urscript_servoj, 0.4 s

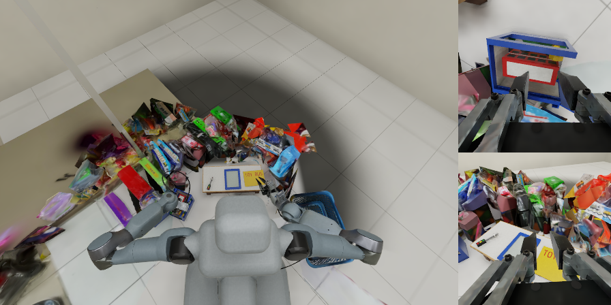R joints -79 17 -5 126 48 6 19, 403 -155 365, 80 47 -37, 50 -86 0, 20. L joints 74 -13 -4 -119 27 22 56, 288 355 209, 16 3 -99, -95 28 -15, 39. Camera -85 35 1647, 47 -1 -88, -3 -100 -1
servoj([-1.3770, 0.3024, -0.0826, 2.2047, 0.8305, 0.1064, 0.3281]) # right
rq_move(204) # right
servoj([1.2943, -0.2341, -0.0669, -2.0682, 0.4749, 0.3840, 0.9816]) # left
rq_move(158) # left

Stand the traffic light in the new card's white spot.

rq_move(203) # right
servoj([1.5433, -0.1870, -0.1908, -2.1436, 0.2504, 0.5848, 0.5724]) # left
rq_move(180) # left
